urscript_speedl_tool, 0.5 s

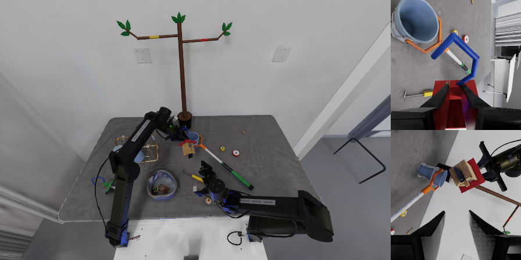R 48 666 390, -28 17 94, -39 -92 5, 34. L -47 665 552, 74 67 3, 67 -73 -11, 16. Camera 880, 0 73 68, 100 -1 0

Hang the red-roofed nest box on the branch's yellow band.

speedl(in_tool([-0.059, -0.051, 0.007, 0.22, 0.14, 0.63]), a=5) # right
rq_move(145) # right
speedl(in_tool([0.057, 0.013, 0.005, 0.06, 0.28, 0.62]), a=5) # left
rq_move(255) # left
